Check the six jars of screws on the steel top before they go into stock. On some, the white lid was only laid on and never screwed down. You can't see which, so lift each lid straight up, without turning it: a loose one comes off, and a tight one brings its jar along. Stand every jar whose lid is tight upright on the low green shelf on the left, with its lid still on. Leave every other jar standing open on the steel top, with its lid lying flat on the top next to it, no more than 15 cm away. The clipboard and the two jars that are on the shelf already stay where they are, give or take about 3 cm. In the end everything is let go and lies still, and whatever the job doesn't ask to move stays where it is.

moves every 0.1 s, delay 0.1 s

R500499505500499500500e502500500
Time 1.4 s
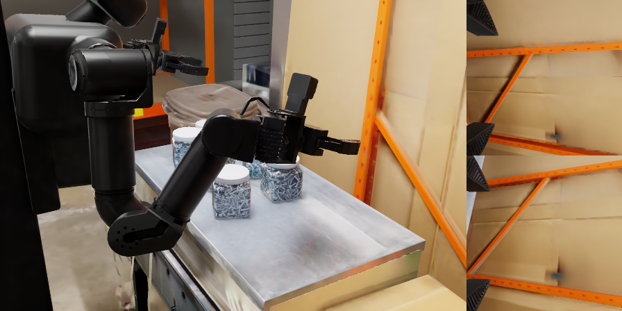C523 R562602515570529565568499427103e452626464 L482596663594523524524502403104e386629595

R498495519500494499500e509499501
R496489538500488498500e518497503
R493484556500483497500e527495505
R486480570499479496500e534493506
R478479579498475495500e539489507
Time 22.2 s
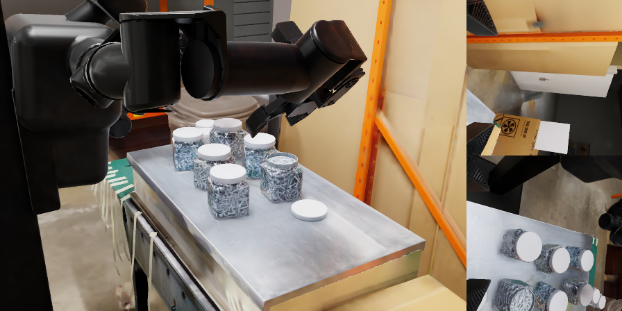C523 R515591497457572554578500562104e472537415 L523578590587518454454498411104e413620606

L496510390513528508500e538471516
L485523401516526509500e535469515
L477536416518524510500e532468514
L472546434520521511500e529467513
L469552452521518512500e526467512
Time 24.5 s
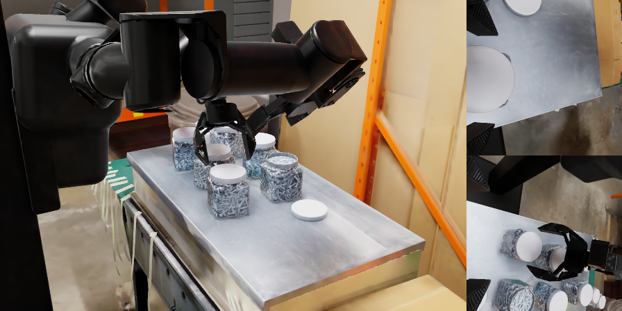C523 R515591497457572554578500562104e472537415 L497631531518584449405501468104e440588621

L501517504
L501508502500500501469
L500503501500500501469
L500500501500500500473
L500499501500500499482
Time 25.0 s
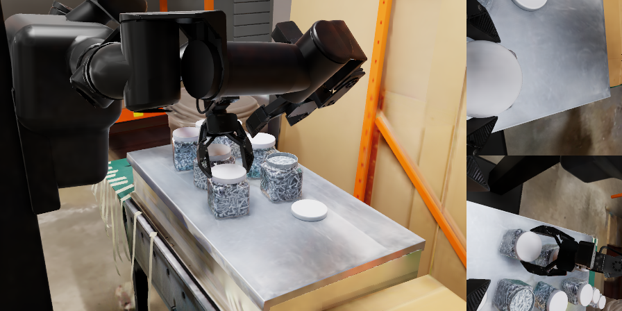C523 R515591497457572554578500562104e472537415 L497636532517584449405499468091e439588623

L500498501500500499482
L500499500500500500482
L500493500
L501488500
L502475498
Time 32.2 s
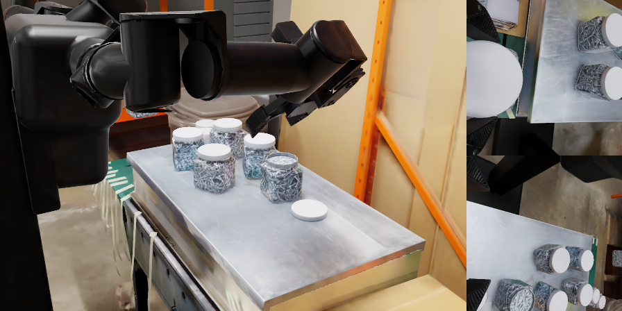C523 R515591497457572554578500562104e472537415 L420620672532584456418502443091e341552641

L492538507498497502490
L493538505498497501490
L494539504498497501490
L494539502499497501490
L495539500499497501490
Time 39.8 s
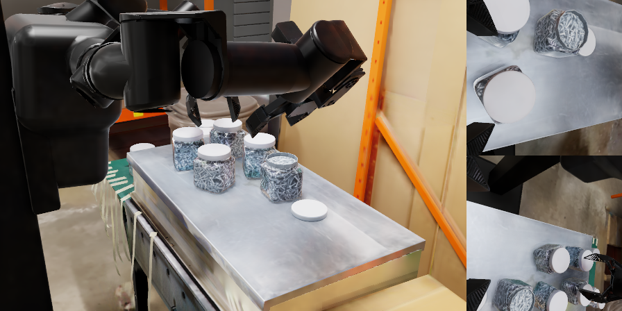C523 R515591497457572554578500562104e472537415 L489622579521584451410498457103e406554653

L492508466510509502500e539488483
L493506477508507501500e528491486
L495504487505505501500e517494491
L498502494502502500500e507497496
L500501498
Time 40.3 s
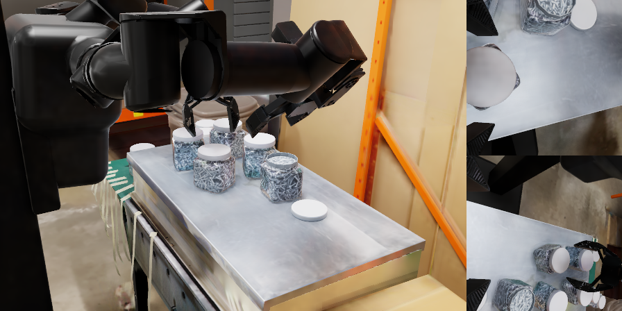C523 R515591497457572554578500562104e472537415 L487625567514591460405500467103e422550647

hold
hold
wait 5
L500509502
L501517503
L500524503
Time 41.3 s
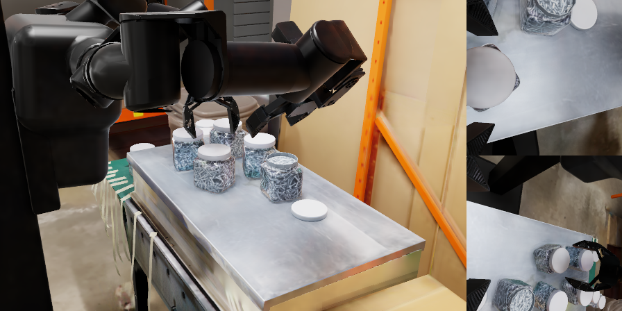C523 R515591497457572554578500562104e472537415 L487627567514591461405501468103e422550646

L500526503
L499522502
L499518501
L500509500499500501469
L499504500499500501469
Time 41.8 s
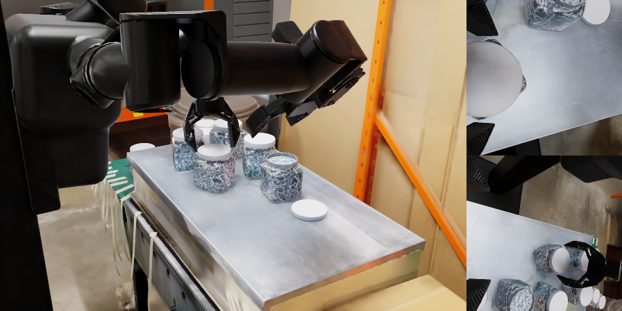C523 R515591497457572554578500562104e472537415 L487636567514591460405500468101e422555646

L501500500500500500474
L500498501500500500482
L500498501500500500482
L500498501500500500482
L500493500
L500487500
L502475499
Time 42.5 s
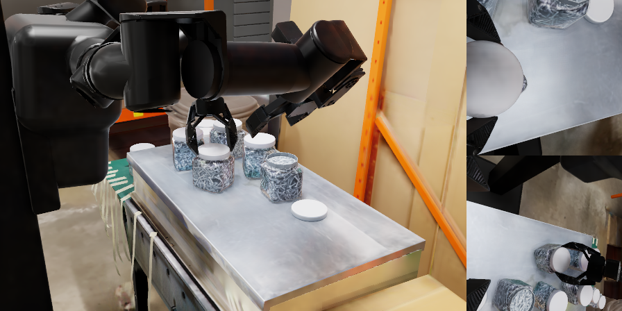C523 R515591497457572554578500562104e472537415 L486637568512591461405498467091e422555647

L506463498
L509462499499501496490
L509467499499500496490
L506480499
L506488498
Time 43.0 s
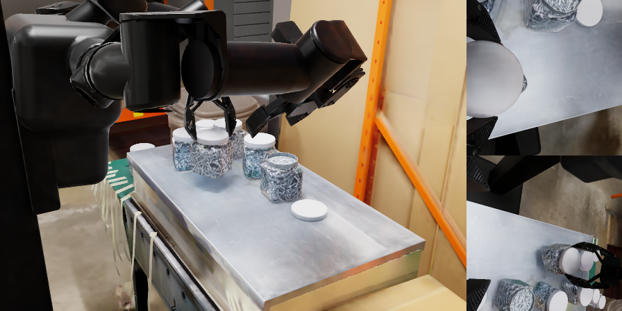C523 R515591497457572554578500562104e472537415 L485625568512591461405498468091e421549647

L505493499
L505493499
L505493499
L505493498
L504495498
L503497499
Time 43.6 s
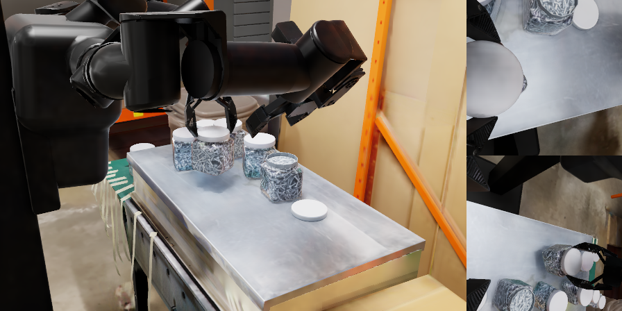C523 R515591497457572554578500562104e472537415 L486623568513591460405499467091e421549647

L502498500
hold
hold
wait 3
L500490500
L499480500
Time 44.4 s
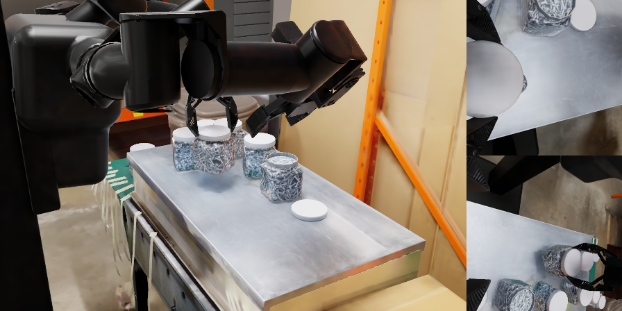C523 R515591497457572554578500562104e472537415 L487622568513591460405499468091e421548647

L498463507
L496452515
L494459524501499499490
L493471530502498498490
L489486535
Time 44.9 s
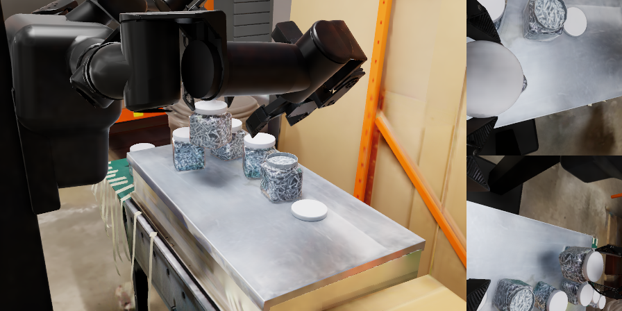C523 R515591497457572554578500562104e472537415 L484605574513591460405500468091e414540649

L488494536
L487501536500497501490
L486502535500497501490
L486502535
L487502536
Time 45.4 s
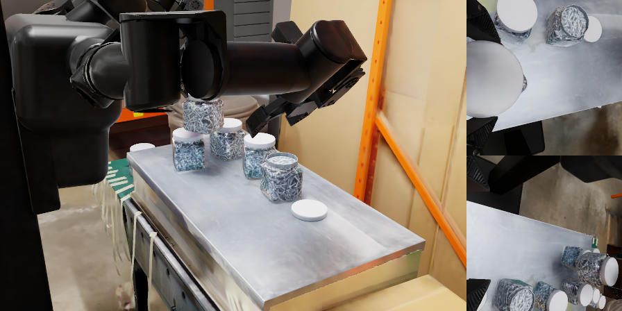C523 R515591497457572554578500562104e472537415 L478602590514591461406500466091e398540653

L486502536500498501490
L486502535500497501490
L486502534499497501490
L487502535
L487503536500497500490
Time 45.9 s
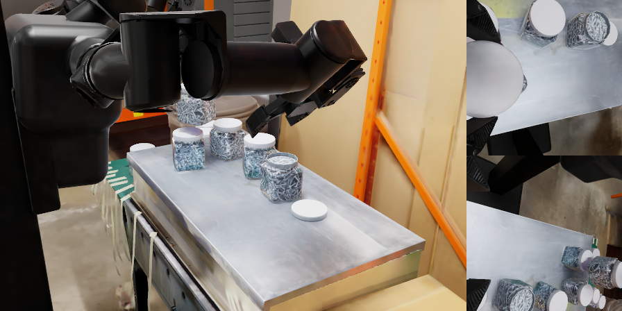C523 R515591497457572554578500562104e472537415 L472602607515591461406500465091e383544655

L487503535500497500490
L485502534499497501490
L486502535499497501490
L487502535
L486502534
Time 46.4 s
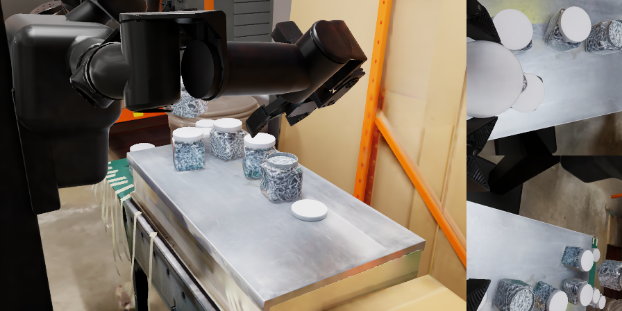C523 R515591497457572554578500562104e472537415 L465601625516591462407501463091e371549654

L486503533499497501490
L486504533499497501490
L486504534499497501490
L486504533499497501490
L487507533499497501490
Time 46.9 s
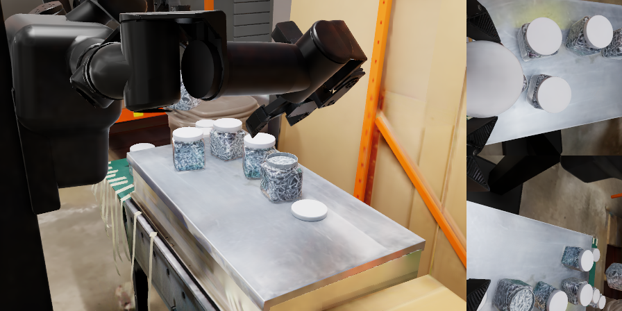C523 R515591497457572554578500562104e472537415 L459601642517591463408501461091e364552652

L486509532
L486514531499498501490
L487517529499497501490
L488522526498497502490
L489526524498498502490
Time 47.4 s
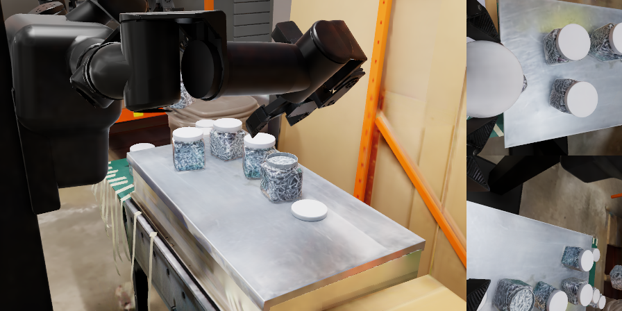C523 R515591497457572554578500562104e472537415 L453606658519591463409502458091e361554651

L490531521
L492533517499498501490
L493535512
L494536510
L495538507499498502490
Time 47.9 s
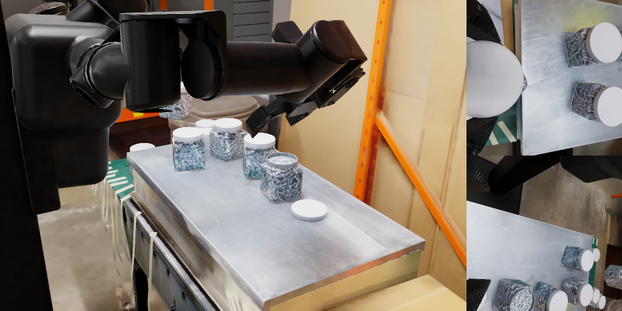C523 R515591497457572554578500562104e472537415 L449620669520591463410502456091e361556652

L496539505
L497539501
L497539500
L498539498498499501490
L498540497
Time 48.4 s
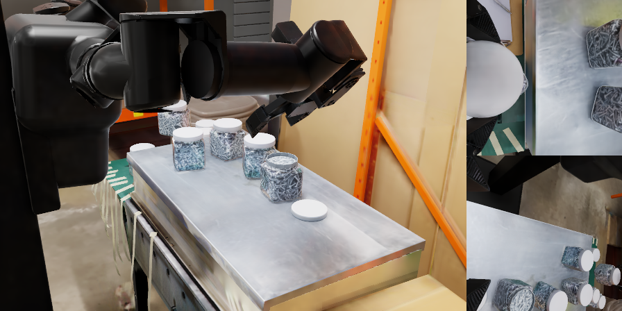C523 R515591497457572554578500562104e472537415 L448638672520591464411502454091e365558653

L498540495
L498540495498499502490
L498540495
L498540495
L498540495499499502490
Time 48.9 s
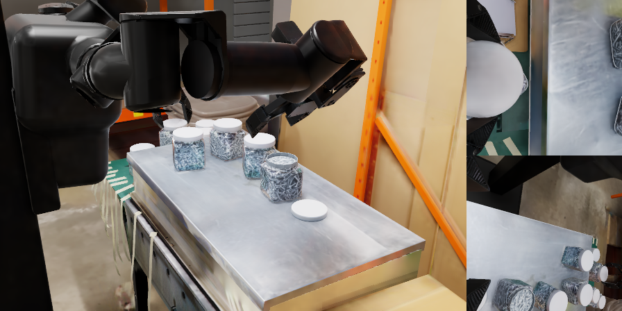C523 R515591497457572554578500562104e472537415 L448656673521591464412502453091e371561654

L498537495
L498526495
L498521495
L499520496
L499519496
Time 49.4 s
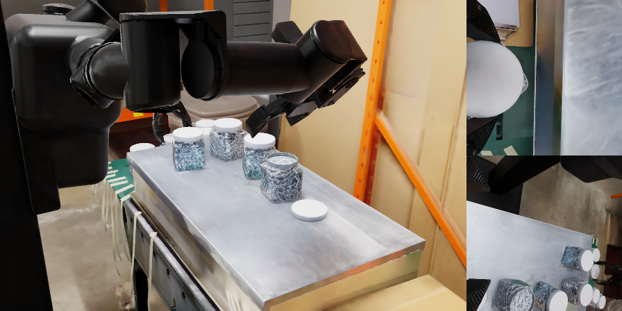C523 R515591497457572554578500562104e472537415 L448669672520591464412501453091e378565655

L498517496
L498514497
L499511497
L499510497
L499510496
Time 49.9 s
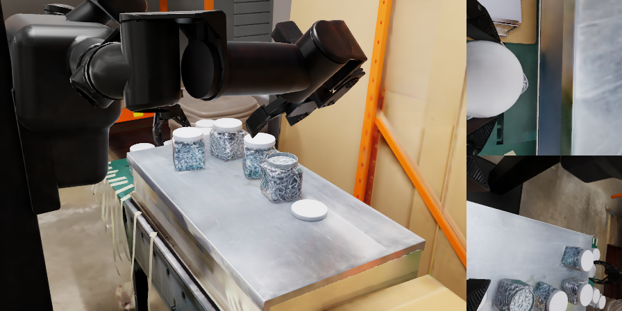C523 R515591497457572554578500562104e472537415 L448675672520591464412500453091e381568654

L499511496
L498510497
L499506497
L499503497
L500502497499499500514
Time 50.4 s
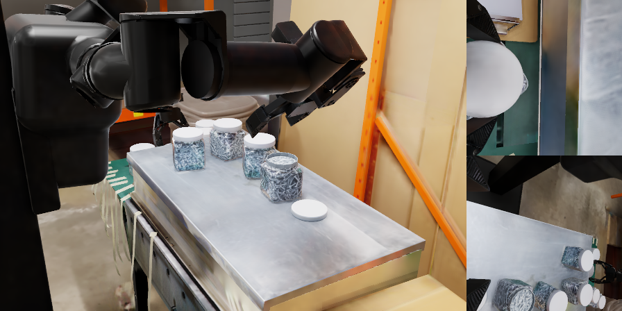C523 R515591497457572554578500562104e472537415 L448678672520591464412500453091e383569654

L500502497499499500513
L499502497499499500511
L495505498500500501506
L495505499
L495504500
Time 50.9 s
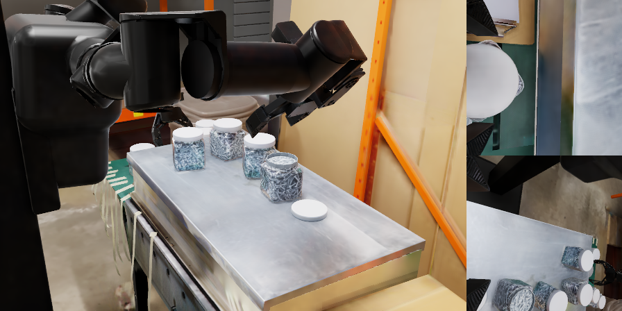C523 R515591497457572554578500562104e472537415 L449678672521591463412501452103e383569654

L497502500
L498501500
hold
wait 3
L500493500
L500486500500499501500
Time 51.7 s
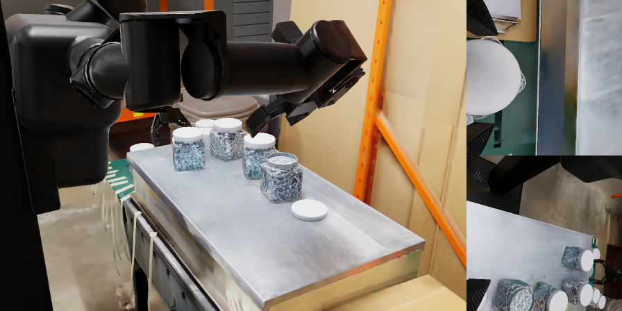C523 R515591497457572554578500562104e472537415 L448678671520591463412500452103e382569654

L503470500
L505457499
L510445497
L513441494
L519441488500500497500
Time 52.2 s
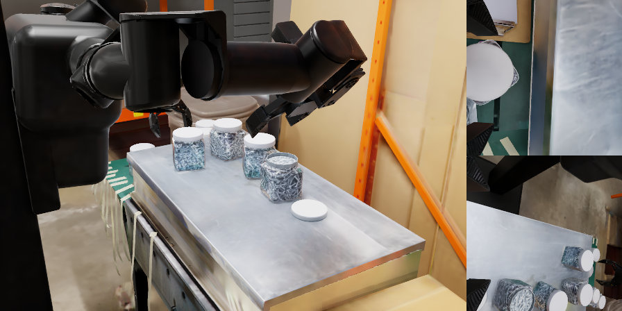C523 R515591497457572554578500562104e472537415 L447662670518591463413497451103e373562654

L523444484500500497500
L526452479
L528458475
L526468474
L524475475
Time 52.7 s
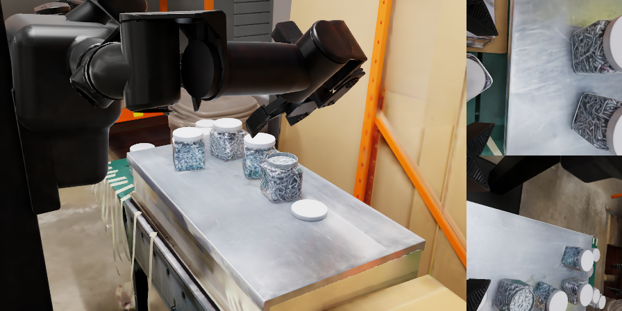C523 R515591497457572554578500562104e472537415 L457639660519591463413499451103e368557654

L524482475
L525485473
L525488472
L525490472
L525491472
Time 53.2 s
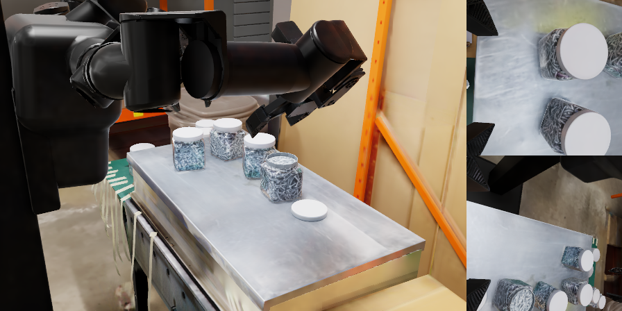C523 R515591497457572554578500562104e472537415 L468633648520591463413499450103e373555655

L525491472
L525491472
L525491472
L525491471
L525491471
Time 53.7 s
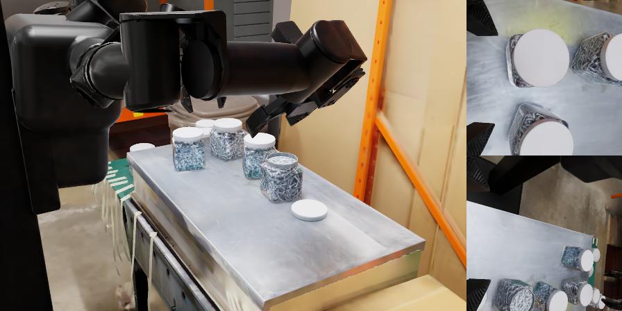C523 R515591497457572554578500562104e472537415 L480630635520591463413499450103e384552656

L525491471
L524492472
L524492471
L524492471
L525492472
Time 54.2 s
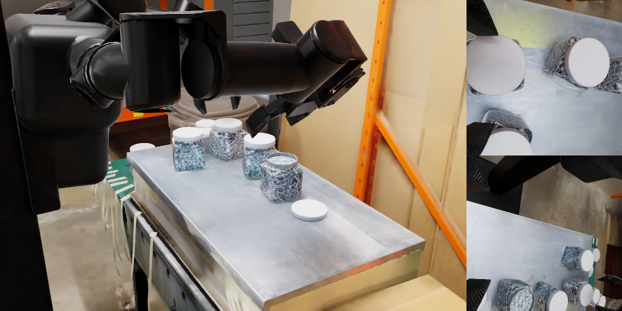C523 R515591497457572554578500562104e472537415 L491626622520591463413499451103e396550655

L525492472
L524493471
L524493471
L524494471
L524494470
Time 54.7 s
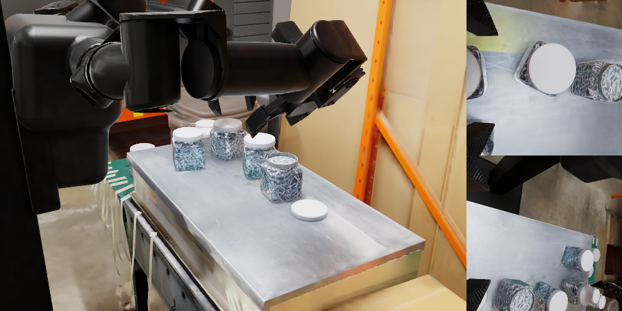C523 R515591497457572554578500562104e472537415 L503623609520591464413500451103e411548651

L523495470
L523495471
L515497481
L512499483
L513500484
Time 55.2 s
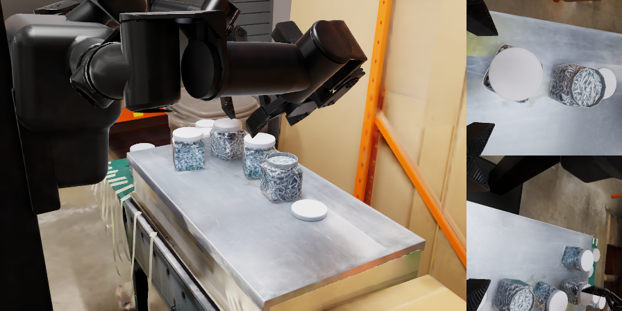C523 R515591497457572554578500562104e472537415 L513622598520591464413500451103e423547646

L513499482
L510499486
L507502489
L506503491
L504504492
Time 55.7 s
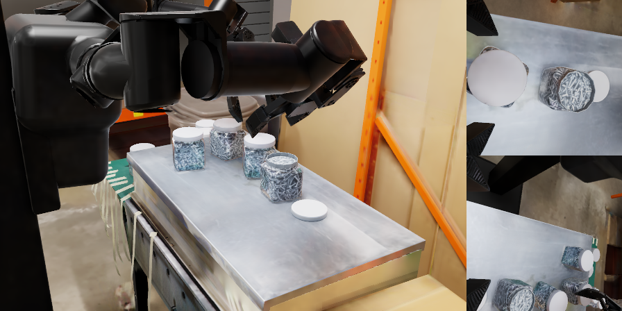C523 R515591497457572554578500562104e472537415 L518623592520591464413500451103e428548642

L504503493
L504503493
L505503492
L504503493
L502501495
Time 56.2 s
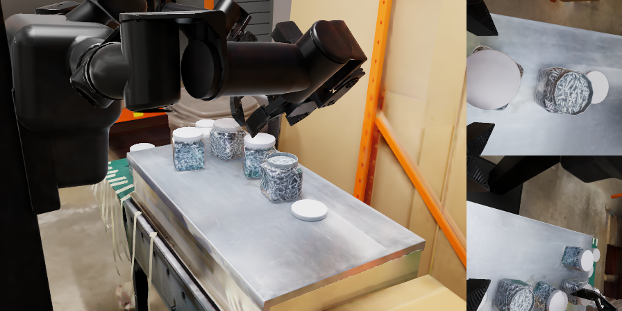C523 R515591497457572554578500562104e472537415 L520625590520591464413500451103e431549641

L501499497
L501499498
L501499498
L500499498
L500499498
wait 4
L500508500
L500516500
L499524500
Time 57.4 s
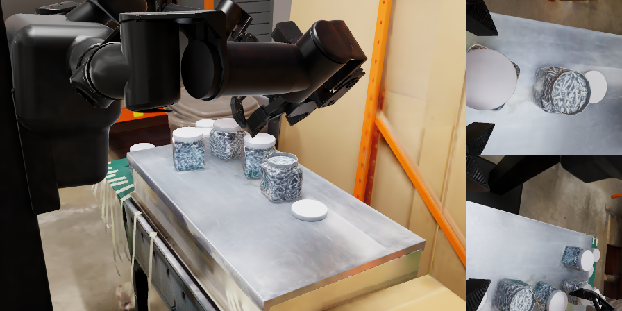C523 R515591497457572554578500562104e472537415 L520626589520591463413500451103e432550640

L499528501
L499524501
L498519501
L499510501500501500469
L499505501501501500469
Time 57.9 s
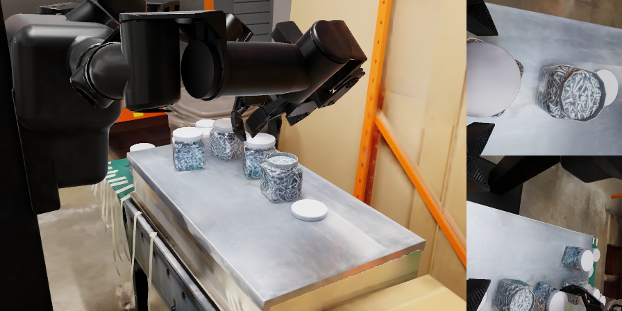C523 R515591497457572554578500562104e472537415 L520636589520591463412500452101e432555640

L500502502501500500474
L499502502500499500482
L499502502500500500482
L499502502500500501482
L499496502
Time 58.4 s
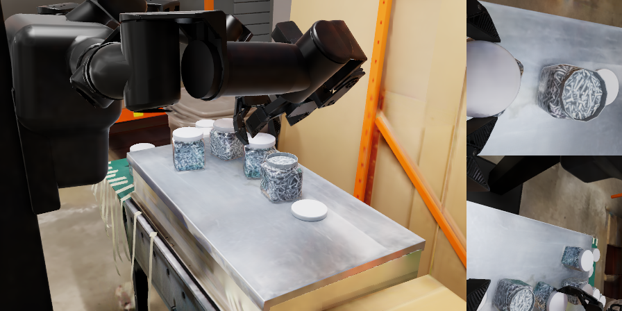C523 R515591497457572554578500562104e472537415 L520636588520590463412500452092e432555640

L500491502
L500478501
L502465499
L506460498500501497490
L509461499500500496490
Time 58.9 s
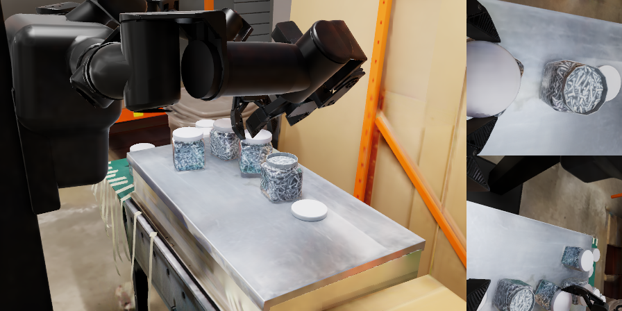C523 R515591497457572554578500562104e472537415 L518631589517592464412497452091e432552640

L507474499499500497490
L506483497499501497490
L506489498
L506489498
L506489498
L506489498
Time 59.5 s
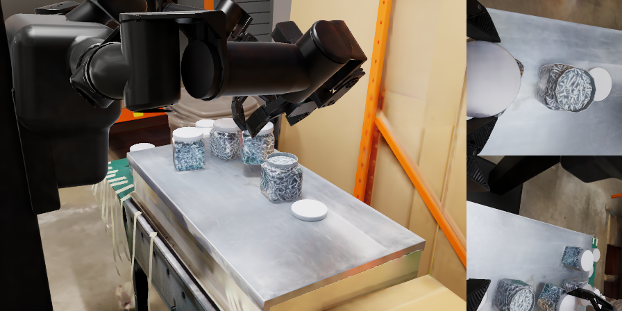C523 R515591497457572554578500562104e472537415 L519626589518592464412499452091e432549640

L505491499
L503495499
L501498500
hold
hold
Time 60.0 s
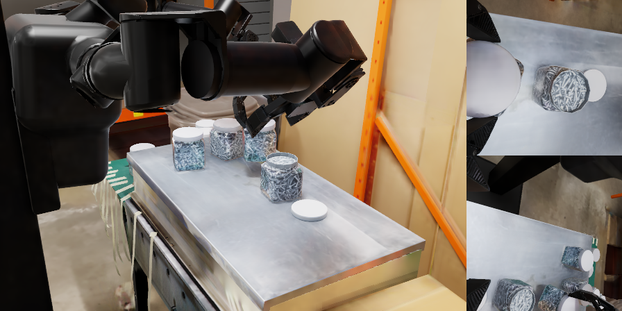C523 R515591497457572554578500562104e472537415 L520623589520591464412500452091e431548640

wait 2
L500489500499498500490
L499479501
L496462507500496499490
L491452513500494499490
L485455520500494499490
L481463525501494499490
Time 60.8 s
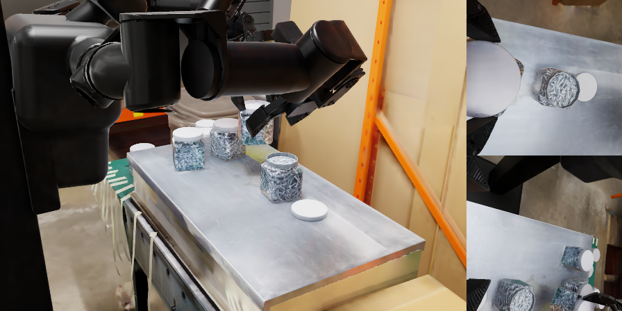C523 R515591497457572554578500562104e472537415 L517609592522591464415499447091e427542642

L477478527501493500490
L478485526500494500490
L477491527500494500490
L476495528500494500490
L476498528500494500490
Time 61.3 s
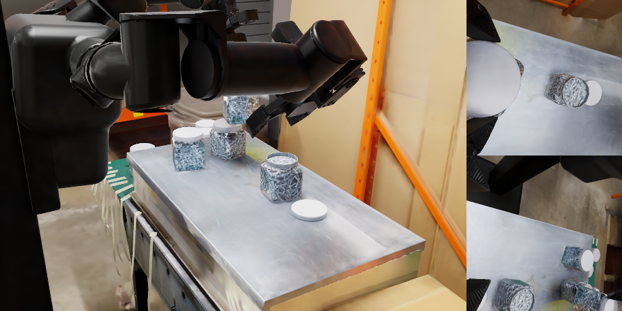C523 R515591497457572554578500562104e472537415 L505600604526591467421500438091e414538648

L475500528500493500490
L475503528500493500490
L475504528500493500490
L475505529500493500490
L474506529500492501490
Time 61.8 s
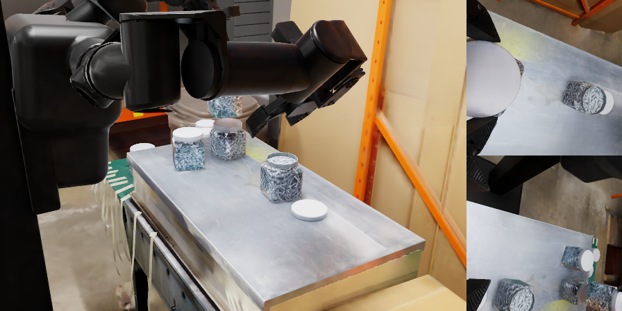C523 R515591497457572554578500562104e472537415 L494599617530591470428500430091e398540653

L474506529500492501490
L475506528500492501490
L474506528500492501490
L474506528500492500490
L474506528500492500490
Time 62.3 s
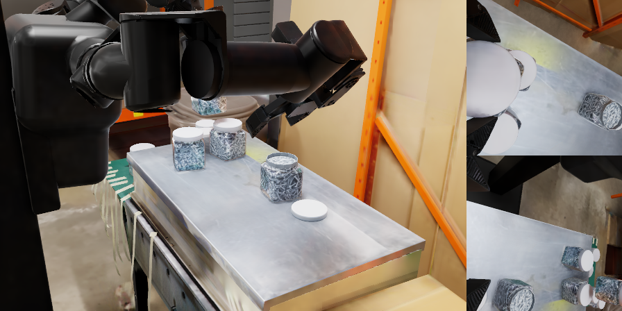C523 R515591497457572554578500562104e472537415 L481601630533591474438500422091e383544655

L474506528500492501490
L474506528499492501490
L474506527499492501490
L474506527500492501490
L474506527500492501490
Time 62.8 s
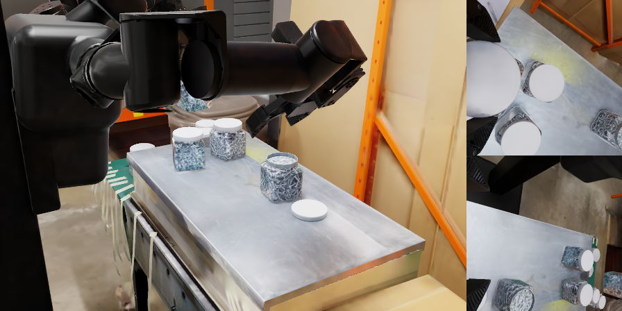C523 R515591497457572554578500562104e472537415 L469603644536591478449500414091e369548653

L474507527500492500490
L474507527500491500490
L474507526499491501490
L474506526499492501490
L473507526499492501490
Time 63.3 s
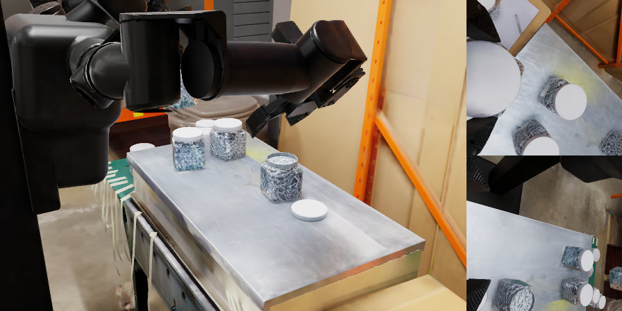C523 R515591497457572554578500562104e472537415 L457604657539591484461500408091e357553650

L473508526499491501490
L474508526499491501490
L474507527500492501490
L474506527500492500490
L474506526500492500490
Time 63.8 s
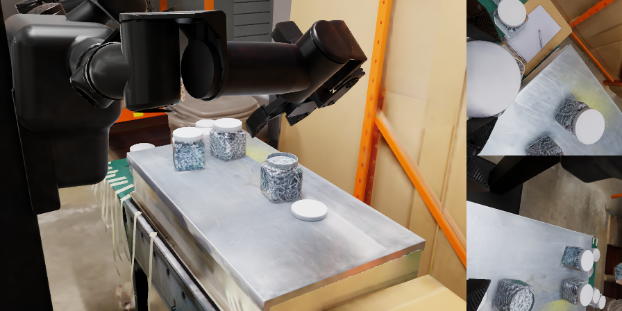C523 R515591497457572554578500562104e472537415 L444607671541591489475500403091e348557645

L473506526499492501490
L473506526499492501490
L474507526500492501490
L474507526500492501490
L474510525499492501490
